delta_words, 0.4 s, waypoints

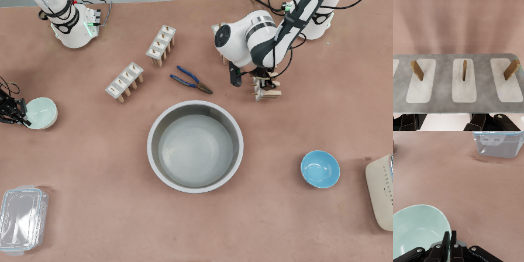R -701 996 378, 56 65 -51, -79 22 -58, 7. L 272 960 540, 60 80 2, -4 0 100, 61. Camera 1042, -3 95 32, 100 3 0

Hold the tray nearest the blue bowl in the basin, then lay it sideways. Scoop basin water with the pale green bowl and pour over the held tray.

R near 1 tipaway 0 close 3 L left 2 up 1 near 2 tipaway 0 close 40
